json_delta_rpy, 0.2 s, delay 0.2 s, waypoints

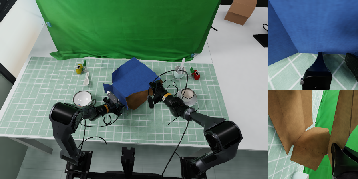R 392 -62 162, 80 50 -33, 23 26 94, 3. L 328 119 19, 57 -53 -62, -68 -73 0, 51. Camera -121 29 938, 52 1 -85, 6 -100 3

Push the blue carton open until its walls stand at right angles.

{"right": {"position": {"x": -7.5, "y": 4.5, "z": 2.3}, "rotation": {"roll": 0.0, "pitch": -0.6, "yaw": 0.9}, "grip": 0.00}, "left": {"position": {"x": -19.9, "y": 18.1, "z": 63.7}, "rotation": {"roll": 1.9, "pitch": -8.1, "yaw": 3.8}, "grip": 0.64}}
